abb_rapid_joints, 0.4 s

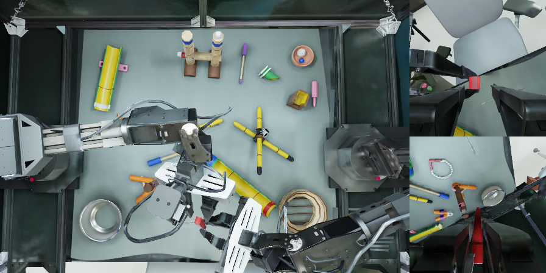R joints 24 -1 6 -20 50 -116, -147 -5 255, -1 63 -78, -86 39 33, 10. L joints 8 20 -20 -54 94 119, -117 8 281, -80 -3 -60, 25 89 -37, 29. Camera 3 -2 854, 7 0 -100, 0 -100 0
T_ROB_R: MoveAbsJ [24.2,-1.4,6.3,-20.3,49.5,-115.9], vmax, fine, tool0;
T_ROB_R: g_MoveTo 10.1;
T_ROB_L: MoveAbsJ [7.6,19.5,-20.3,-54.0,93.9,119.2], vmax, fine, tool0;
T_ROB_L: g_MoveTo 29.2;

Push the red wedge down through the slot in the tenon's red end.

T_ROB_R: g_MoveTo 0.0;
T_ROB_L: MoveAbsJ [6.8,17.9,-18.9,-54.2,92.8,119.6], vmax, fine, tool0;
T_ROB_L: g_MoveTo 28.3;
